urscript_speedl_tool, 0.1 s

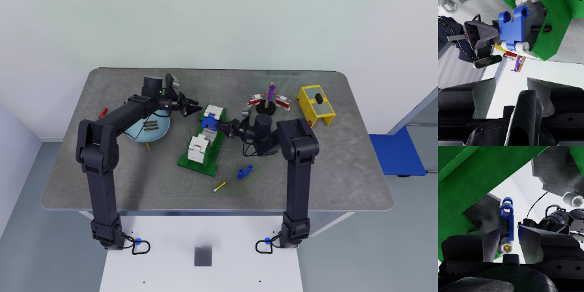R 15 816 600, -95 2 31, -27 -58 -77, 23. L -67 735 631, 92 33 21, -34 40 85, 43. Camera 928, 2 85 52, 100 -2 0

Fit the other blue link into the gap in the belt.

speedl(in_tool([0.007, 0.007, -0.091, 0.00, 0.00, 0.00]), a=5) # right
rq_move(185) # right
speedl(in_tool([-0.016, -0.102, 0.015, -0.18, 0.22, 0.11]), a=5) # left
rq_move(128) # left
